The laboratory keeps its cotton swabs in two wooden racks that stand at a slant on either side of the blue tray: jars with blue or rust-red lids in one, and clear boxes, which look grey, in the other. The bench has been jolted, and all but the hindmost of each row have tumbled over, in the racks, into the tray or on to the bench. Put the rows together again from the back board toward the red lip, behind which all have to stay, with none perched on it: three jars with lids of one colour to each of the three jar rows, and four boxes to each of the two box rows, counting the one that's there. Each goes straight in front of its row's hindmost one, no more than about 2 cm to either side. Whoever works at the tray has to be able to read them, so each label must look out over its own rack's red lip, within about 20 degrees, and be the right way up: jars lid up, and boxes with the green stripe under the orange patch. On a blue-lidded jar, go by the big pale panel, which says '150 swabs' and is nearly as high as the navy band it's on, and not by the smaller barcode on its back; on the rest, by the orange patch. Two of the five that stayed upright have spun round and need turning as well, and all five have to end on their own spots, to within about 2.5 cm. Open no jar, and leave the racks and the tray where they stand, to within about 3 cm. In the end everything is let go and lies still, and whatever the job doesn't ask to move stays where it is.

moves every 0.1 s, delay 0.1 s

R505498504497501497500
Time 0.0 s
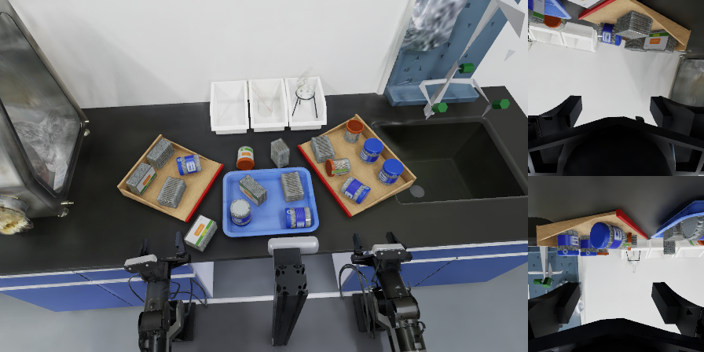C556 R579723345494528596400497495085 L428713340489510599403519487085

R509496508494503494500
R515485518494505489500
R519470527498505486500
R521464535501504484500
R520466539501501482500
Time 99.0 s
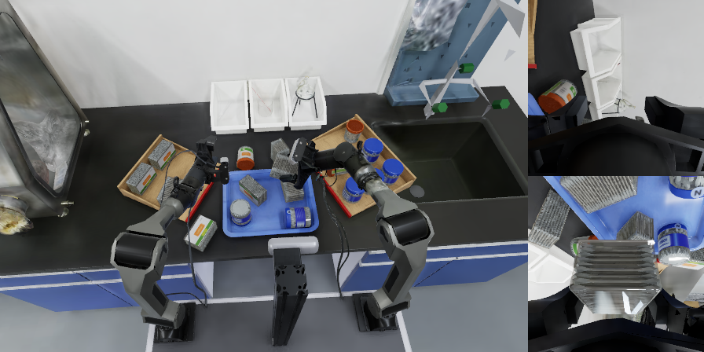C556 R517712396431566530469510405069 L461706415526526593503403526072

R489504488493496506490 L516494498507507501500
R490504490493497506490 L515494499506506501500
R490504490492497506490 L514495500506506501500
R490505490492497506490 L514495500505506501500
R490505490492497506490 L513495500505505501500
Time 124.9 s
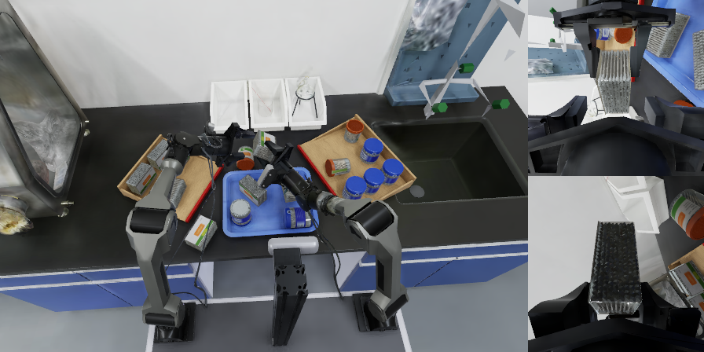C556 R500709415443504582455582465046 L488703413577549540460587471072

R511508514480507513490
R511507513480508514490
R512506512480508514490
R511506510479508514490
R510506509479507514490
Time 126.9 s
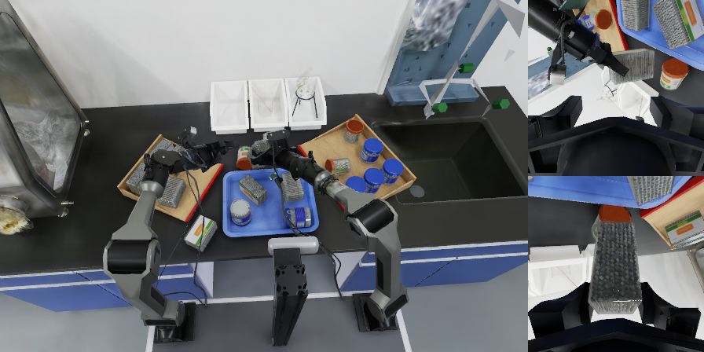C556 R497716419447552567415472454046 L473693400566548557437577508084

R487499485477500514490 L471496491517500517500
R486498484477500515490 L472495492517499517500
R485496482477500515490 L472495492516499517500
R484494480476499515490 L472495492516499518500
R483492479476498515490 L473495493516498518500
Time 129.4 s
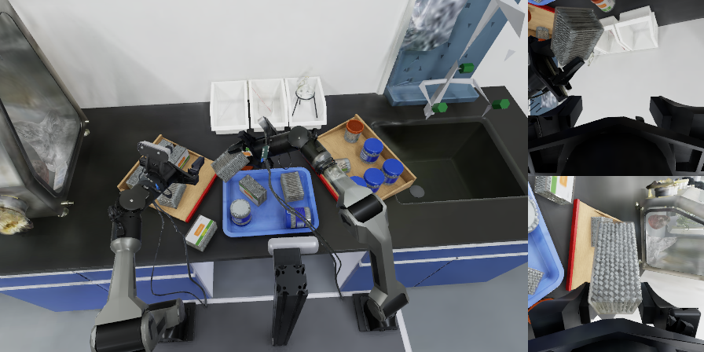C556 R477698399416552514448415509046 L448673383536531588407501538084

hold
hold
hold
hold
hold
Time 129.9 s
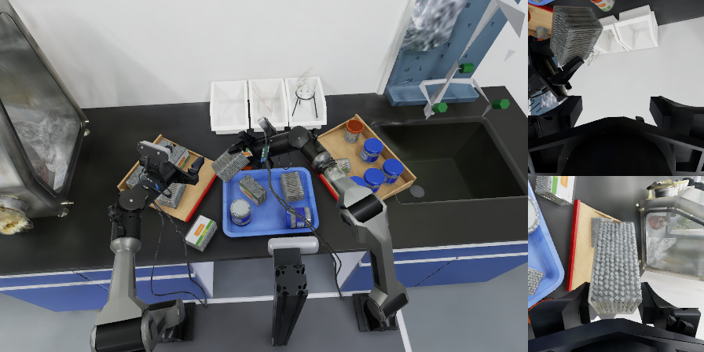C556 R477698399416552513448415509046 L448673383536531588407501538084

hold
L506504495503499504488
L511507490507498507488
L513512485511496511494
L514513481514495515500
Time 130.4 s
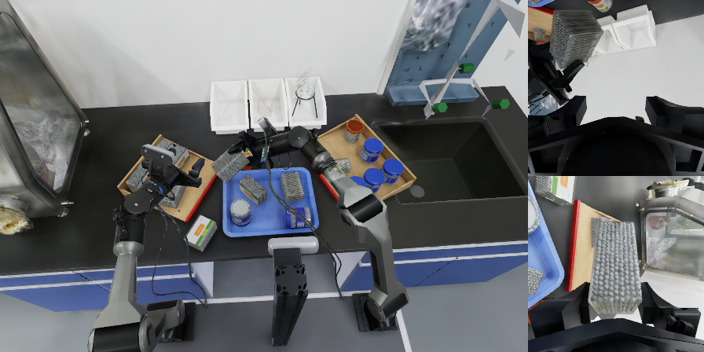C556 R477698399416552513448415509046 L449675382533529589407496536073

L511517483515494518500
L508519486515493520500
L506524491513493523500
L505525495512493525500
L508524499511494527500
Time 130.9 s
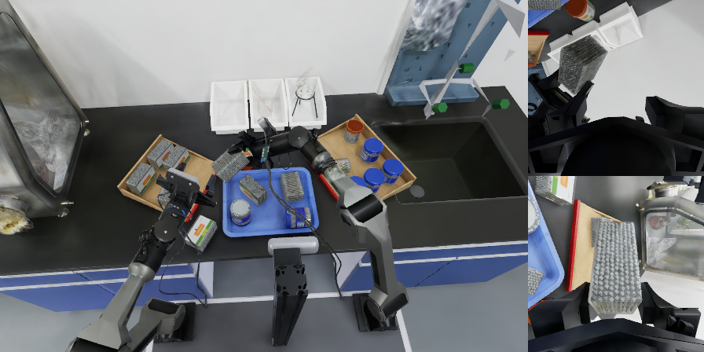C556 R477698399416552513448415509046 L455686376519521596410466526073

L511523503510495529500
L516521506509496530500
L520518507509498530500
L524512506510499529500
L527507506511500528500
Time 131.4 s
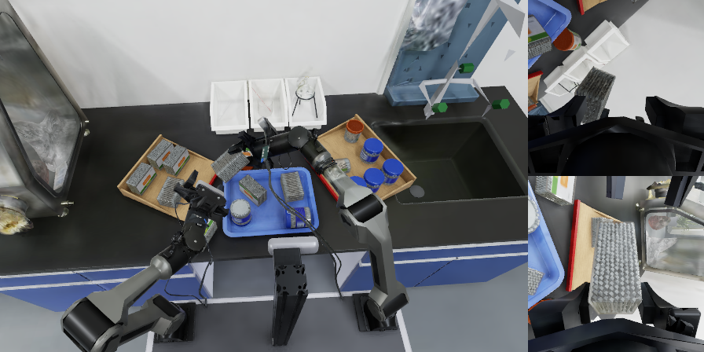C556 R477698399416552513448415509046 L461698378505522597426436518073

L528499504512502525500
L529492504514503521500
L527485503514504516500
L524482502513504513500
L518480501512505509500
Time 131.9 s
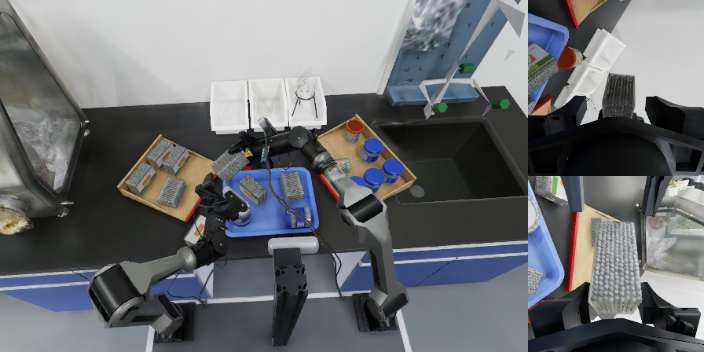C556 R477698399416552513448415509046 L468703379499520598442420515073

L513480501511505506500
L511481509510505504500
L512481517510505504500
L512480515510505503500
L513481515510506503500
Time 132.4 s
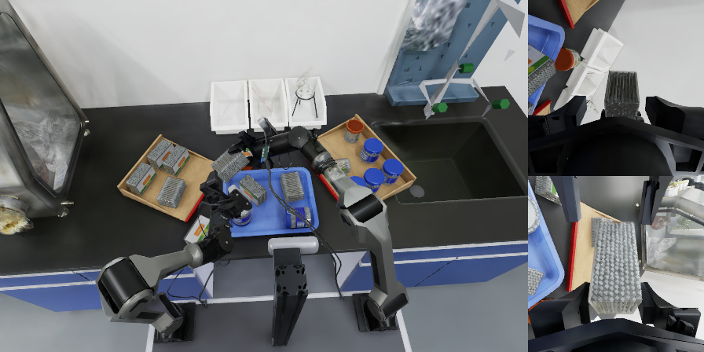C556 R477698399416552513448415509046 L469704383496518598446417513073

L513481515509507503500
L513481515509507503500
L513481513509507503500
L513480511509507503500
L513480510509506503500
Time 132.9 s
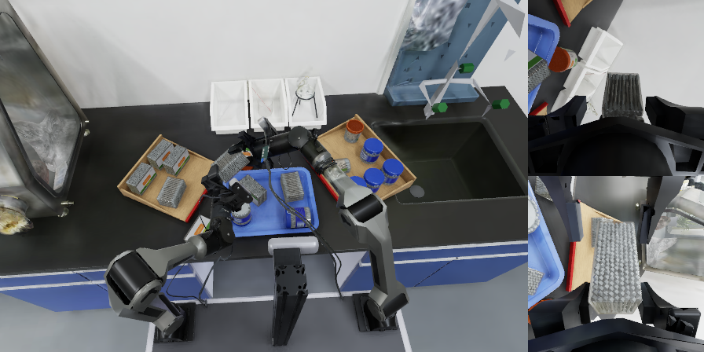C556 R477698399416552513448415509046 L470705388497518598446417513073

L512479508509506502500
L512479508509506502500
L511479508509506502500
L511479506509506503500
L511479503509506503500
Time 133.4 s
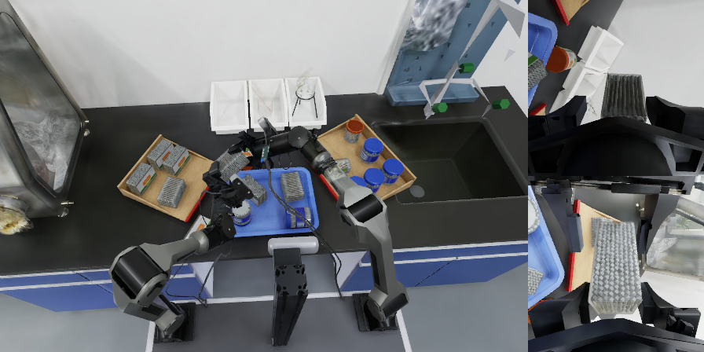C556 R477698399416552513448415509046 L470705391497518598446417513073

L511478502509507503500
L511478501510507502500
L511478501510506502500
L511478501509506502500
L508480501508505503460
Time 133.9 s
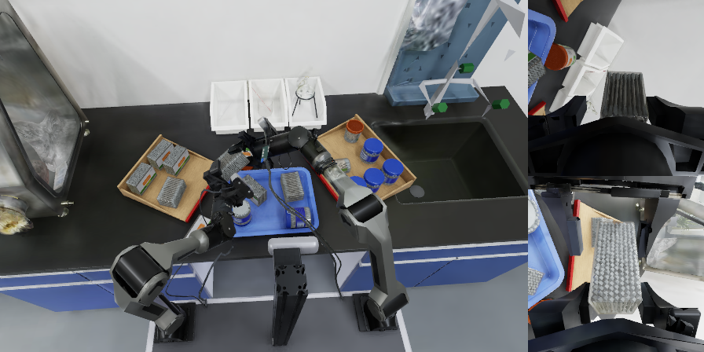C556 R477698399416552513448415509046 L471704392499517599446417513073

L506483500507504503460
L505486500506503502471
L505492499503502501484
R498501499 L504494499502502501484
R498501499 L504495499502502501484
